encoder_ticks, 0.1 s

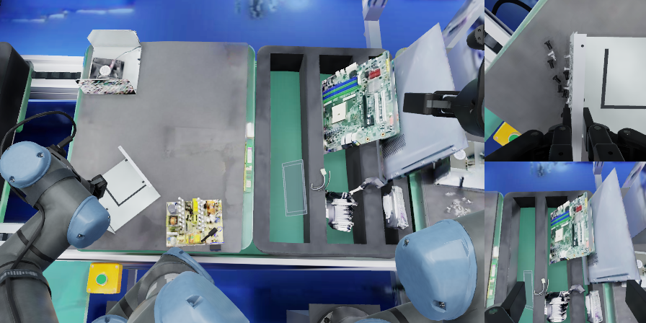R joints -73 -54 -111 -77 81 16, 374 -295 444, 48 -1 -87, -3 -100 0, 88. L joints -42 -75 -146 -49 90 5, 290 355 73, 0 0 -100, 68 -74 0, 12. Camera 90 2 992, 32 1 -95, 1 -100 0
1220,1432,787,1168,2972,2226,88,1571,1193,389,1492,3074,2102,12

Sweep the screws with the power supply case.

1220,1432,787,1168,2972,2226,88,1544,1186,396,1490,3075,2076,10
